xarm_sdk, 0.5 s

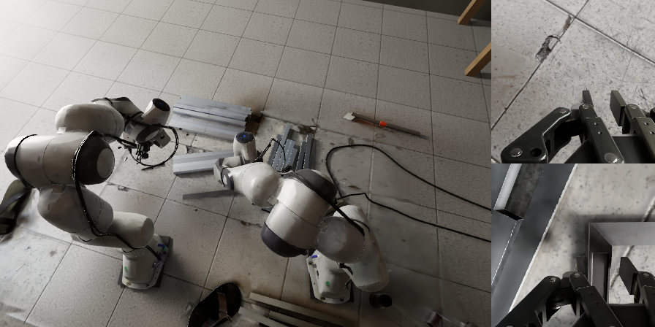R 333 -8 26, -8 -1 -100, -17 98 0, 42. L 388 480 127, -19 50 -84, 93 36 0, 25. Camera -194 -45 1180, 48 3 -88, 7 -100 0
right.set_servo_cartesian([333.0, -8.5, 25.7, 179.9, -4.7, -170.0])
right.set_gripper_position(400)
left.set_servo_cartesian([388.0, 480.2, 127.4, 180.0, -32.5, 110.9])
left.set_gripper_position(244)

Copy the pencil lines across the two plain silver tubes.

right.set_servo_cartesian([352.5, -31.1, 123.4, 180.4, -5.2, -169.5])
right.set_gripper_position(406)
left.set_servo_cartesian([387.9, 480.3, 127.4, 179.9, -32.5, 111.0])
left.set_gripper_position(249)
